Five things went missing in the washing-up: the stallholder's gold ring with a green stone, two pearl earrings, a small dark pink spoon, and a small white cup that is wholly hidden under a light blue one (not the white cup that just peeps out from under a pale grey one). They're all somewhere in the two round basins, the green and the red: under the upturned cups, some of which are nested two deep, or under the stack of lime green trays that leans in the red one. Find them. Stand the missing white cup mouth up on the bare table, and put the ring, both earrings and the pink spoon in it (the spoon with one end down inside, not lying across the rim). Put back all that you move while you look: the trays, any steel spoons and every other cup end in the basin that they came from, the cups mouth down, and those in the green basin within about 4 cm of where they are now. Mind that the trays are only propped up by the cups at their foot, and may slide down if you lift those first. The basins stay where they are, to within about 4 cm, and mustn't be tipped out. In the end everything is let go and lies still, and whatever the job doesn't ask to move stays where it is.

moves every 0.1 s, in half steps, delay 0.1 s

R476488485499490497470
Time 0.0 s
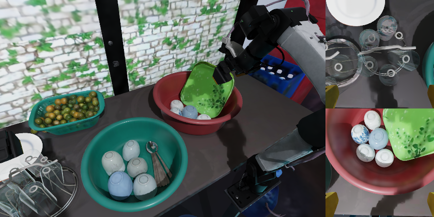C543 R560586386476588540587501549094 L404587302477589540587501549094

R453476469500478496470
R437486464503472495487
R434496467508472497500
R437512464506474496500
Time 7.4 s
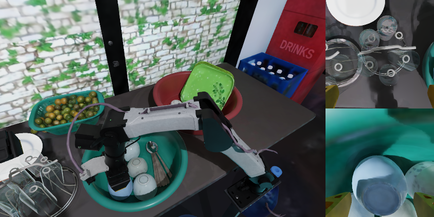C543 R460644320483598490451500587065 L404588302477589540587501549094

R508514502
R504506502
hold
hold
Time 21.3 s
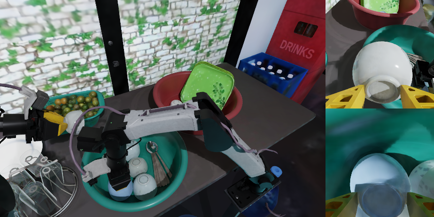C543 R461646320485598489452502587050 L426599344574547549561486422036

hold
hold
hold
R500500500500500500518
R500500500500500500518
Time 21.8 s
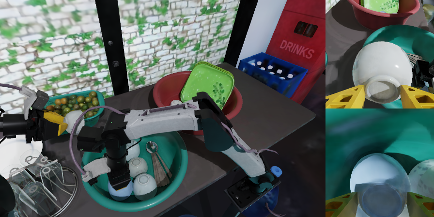C543 R461646320484598490452501588050 L426599344574547549561486422036

R500500500500500500515
hold
R502506501
R502506501
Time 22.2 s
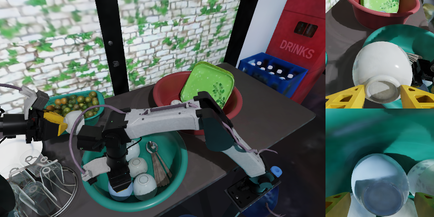C543 R461645320483598490452501588066 L426599344574547549561486422036

R495486502500500500500
R488466501500500504500
R486450502
R486444502
R515432507492502523500
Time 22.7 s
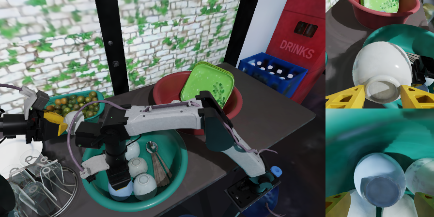C543 R461641320483598490452501588066 L426599344574547549561486422036

R540420510481504540500
R578410512471504553500
R595406520462504562500
R604422518458502562500
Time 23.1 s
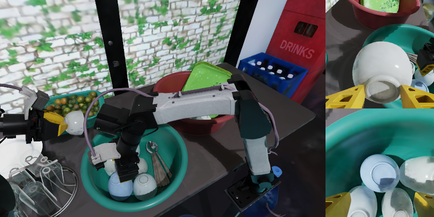C543 R466627321457589484455493589066 L426599344574547549561486422036

R608440510457498559500
R607446503455496559500 L550498488508504493490
R606444501453496558500 L597498477518508484490
R605438498452494559500 L639480461523512475490
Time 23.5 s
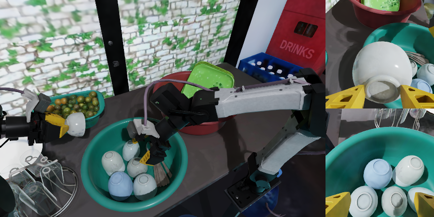C543 R483613327423559474462490592066 L428603343574546549560487421036

R605438498450492560500 L659448457529512471490
R605442496449490558500 L660440455529512465490
R606448494446488554500 L659450448518512457490
R572480487454484527500 L659460442505512452490
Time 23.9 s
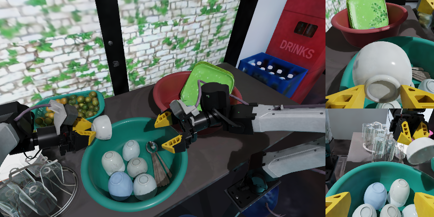C543 R500597331405512470469486594066 L451602340580530553553508416036

R536514484462484496500 L657472434489514448490
R509526491472486485500 L652484434474516446490
R503518499485494489500 L647498440468514450490
R500518504489496490500 L590506467460504464490
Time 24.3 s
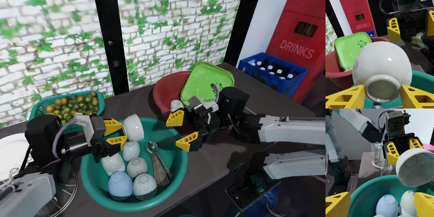C543 R507595329407500464464496593066 L474597333588507547544523413036

R499516506493498492500 L534502494461492475490
R497516505494500493500 L500490513477486487490
R498512504 L497488512490488493490
R498508504 L498488508497490496490
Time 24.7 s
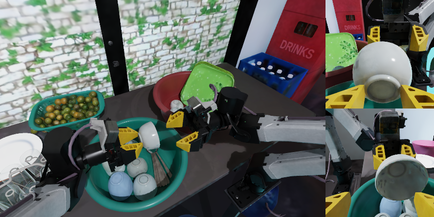C543 R507596329407501462462501593066 L485599328591501541541502409036

R498504504 L501488507499492497490
L500488504501494498490
L499488502
L500490500
